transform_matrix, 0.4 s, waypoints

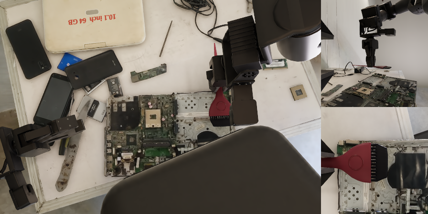R 275 -186 80, -4 3 -100, 31 95 2, 17. L 301 161 136, 0 -100 0, -1 0 -100, 48. Camera 153 19 758, 18 -7 -98, -37 -93 0
right matrix: -0.950 0.311 -0.036 0.275 0.310 0.950 0.032 -0.186 0.044 0.019 -0.999 0.080; gripper: 0.017
left matrix: -1.000 -0.005 0.001 0.301 -0.001 0.003 -1.000 0.161 0.005 -1.000 -0.003 0.136; gripper: 0.048

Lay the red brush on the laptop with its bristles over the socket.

right matrix: -0.723 0.691 -0.012 0.271 0.690 0.722 0.051 -0.151 0.044 0.029 -0.999 0.080; gripper: 0.004
left matrix: -1.000 -0.006 0.001 0.301 -0.001 0.003 -1.000 0.161 0.006 -1.000 -0.003 0.136
